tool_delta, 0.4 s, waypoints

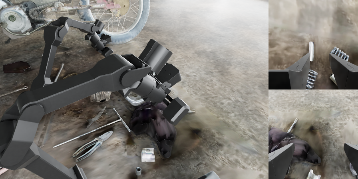R 113 405 463, 61 70 37, 49 3 -87, 77. L -174 622 1171, 40 87 28, 58 -1 -81, 30. Camera 673, 0 61 79, 100 0 0

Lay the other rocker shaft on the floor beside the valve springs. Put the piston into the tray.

R405474526485469529490 L523626457512488468521
